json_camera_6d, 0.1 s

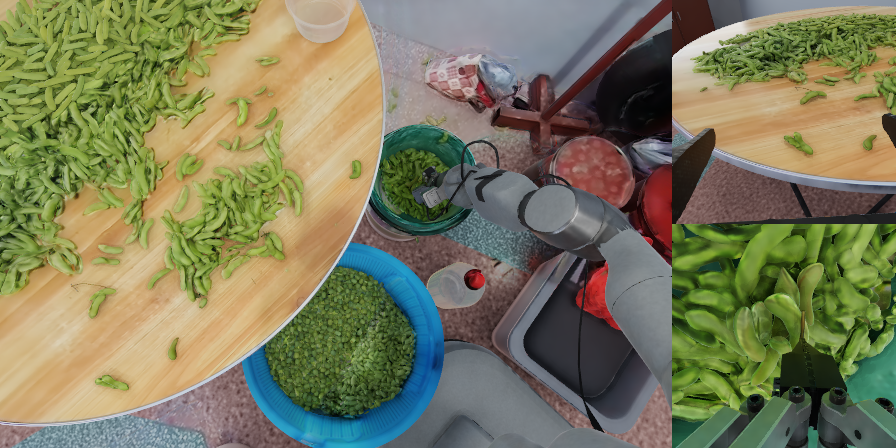R 263 -134 1282, -11 -19 98, -54 -81 -22, 1. L -308 344 547, -51 -73 46, 85 -51 12, 100. Camera 1517, 1 -22 -97
{"right": {"position": [0.263, -0.134, 1.282], "rotation": [-0.834, 0.551, 0.014, -0.540, -0.812, -0.222], "gripper": 0.001}, "left": {"position": [-0.308, 0.344, 0.547], "rotation": [-0.147, -0.453, -0.879, 0.849, -0.514, 0.122], "gripper": 0.100}}

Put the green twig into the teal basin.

{"right": {"position": [0.262, -0.134, 1.282], "rotation": [-0.834, 0.551, 0.015, -0.540, -0.812, -0.221], "gripper": 0.014}, "left": {"position": [-0.308, 0.344, 0.547], "rotation": [-0.147, -0.453, -0.879, 0.849, -0.514, 0.122], "gripper": 0.100}}
